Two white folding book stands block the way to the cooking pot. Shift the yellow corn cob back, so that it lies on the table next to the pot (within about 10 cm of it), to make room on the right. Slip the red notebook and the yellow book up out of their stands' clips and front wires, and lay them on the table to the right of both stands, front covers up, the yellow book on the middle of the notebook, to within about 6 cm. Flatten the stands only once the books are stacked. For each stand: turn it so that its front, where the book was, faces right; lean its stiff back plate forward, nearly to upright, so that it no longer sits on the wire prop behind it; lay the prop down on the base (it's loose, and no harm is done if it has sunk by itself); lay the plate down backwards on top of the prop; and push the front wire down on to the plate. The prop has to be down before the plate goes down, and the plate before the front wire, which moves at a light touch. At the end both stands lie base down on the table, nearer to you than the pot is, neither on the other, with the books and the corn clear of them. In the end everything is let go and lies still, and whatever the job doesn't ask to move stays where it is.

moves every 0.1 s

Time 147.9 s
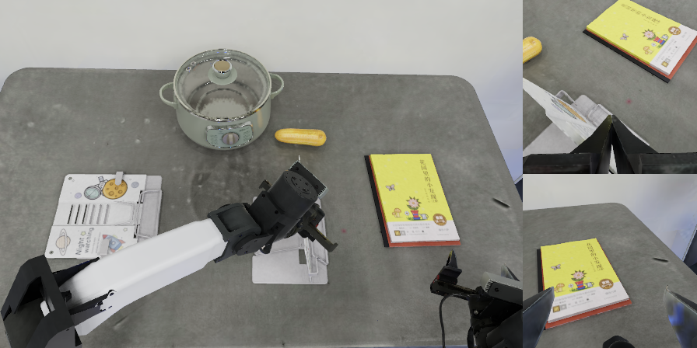C559 R605664308527533590596501471088 L534664333556566550567499426000

L460526496497500504500
L473522496497500504500
L475523495497501504500
L471523495497502503500
L478517495498502501500
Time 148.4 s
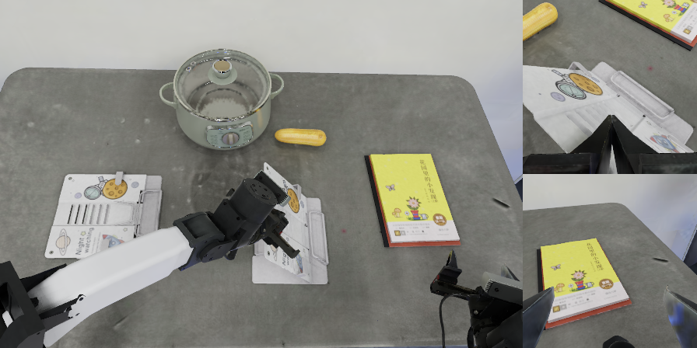C559 R605664308527533590596501471088 L519673333552570548568500426000

L479516497
L477517498
L482514497
L482516498
L480520499
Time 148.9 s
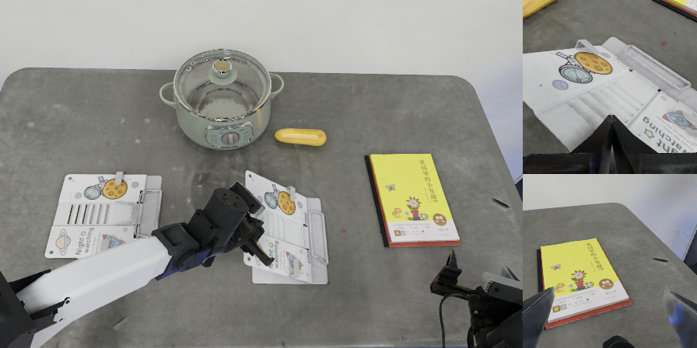C559 R605664308527533590596501471088 L509682332553570547567499426000

L484516499
L486518500
L485521500
L488518499
L490521500
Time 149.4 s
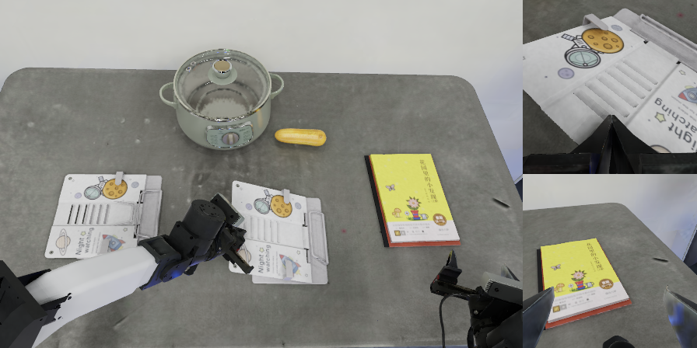C559 R605664308527533590596501471088 L501692331553570547567499426000

L489528500
L491524499
L493524499
L494528500
L495527499
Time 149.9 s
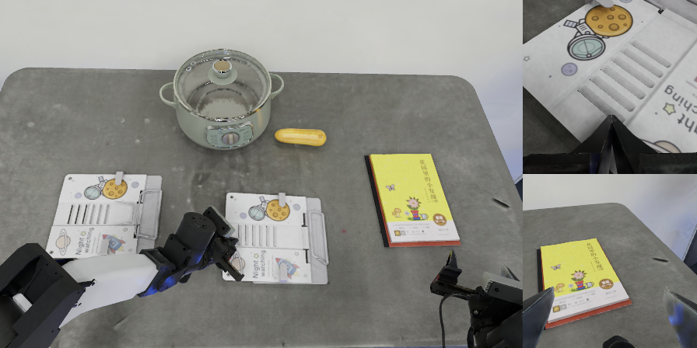C559 R605664308527533590596501471088 L497705331553570548567499426000

L497519499
L499508499
L497508496
L497508495498500502500
L497508494497500503500
